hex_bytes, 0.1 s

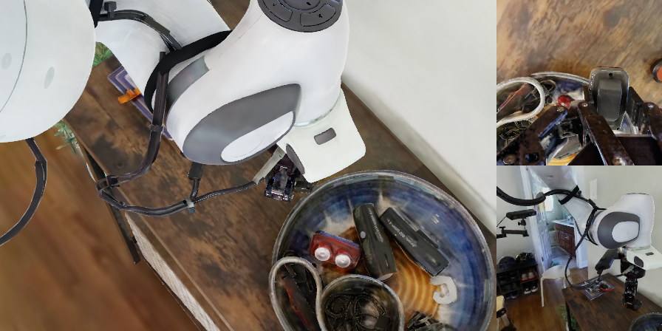R 49 827 367, 2 100 -1, 27 0 96, 36. Camera 950, 0 91 42, 100 0 0

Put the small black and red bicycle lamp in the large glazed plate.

74A7DA812805801763FFF
